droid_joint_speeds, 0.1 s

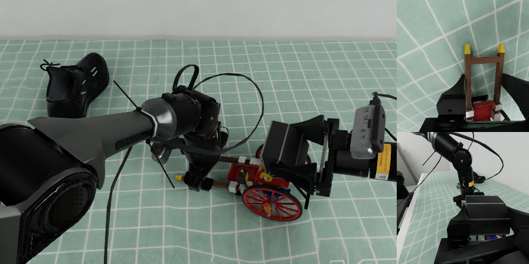R joints 0 92 -40 -82 -65 43, 319 -95 156, 35 89 -29, 93 -37 -1, 80. L joints -37 121 -89 -2 48 -106, 365 22 22, 13 -15 -98, 93 -32 18, 73. Camera 12 52 577, 63 -1 -77, -1 -100 1

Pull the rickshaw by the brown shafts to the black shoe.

[0.03, -0.01, -0.02, 0.00, 0.03, 0.04, 0.06, 0.00, 0.00, 0.00, 0.00, 0.00, 0.00, 0.30]
